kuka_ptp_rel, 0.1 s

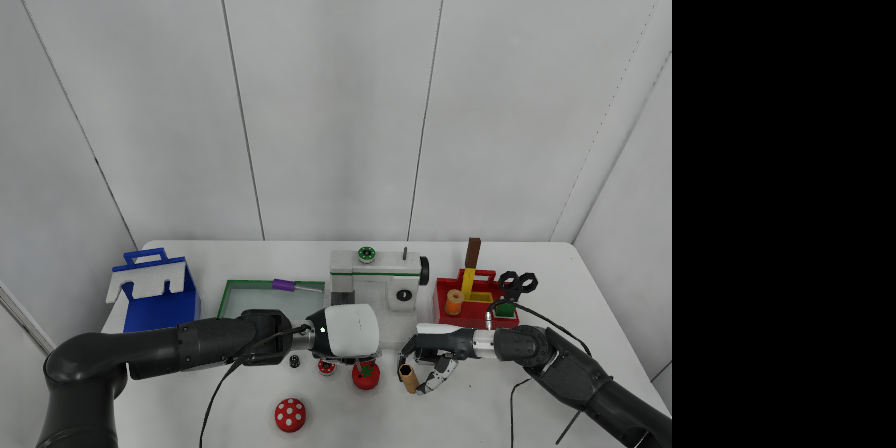R joints -41 -49 54 8 16 -2 38, 390 -131 68, -68 62 -40, 71 68 -16, 25, tips -59 129 173, -54 178 166, -41 122 106, -59 127 97, -85 124 93. L joints -64 35 -80 -4 39 -7 -7, 421 -27 104, 25 -9 -96, 8 -99 12, 8, tips -6 138 181, -6 165 177, 5 124 115, 24 130 113, 45 130 116. Camera 9 5 828, 74 1 -67, 0 -100 -1

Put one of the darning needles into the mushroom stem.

R: GRIP(0.0)
L: PTP_REL {A1 -1.38, A2 -0.55, A3 1.12, A4 -2.15, A5 -1.48, A6 1.18, A7 -1.41}
L: GRIP(0.0)
